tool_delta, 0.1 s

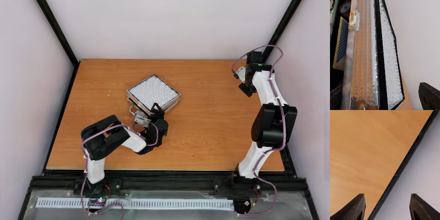R 414 792 602, 37 87 33, 72 -49 49, 46. L -63 861 523, -8 21 97, 34 -91 23, 72. Camera 952, -1 85 52, 100 1 0

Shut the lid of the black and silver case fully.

R500500500500500500501 L494496494492491480499
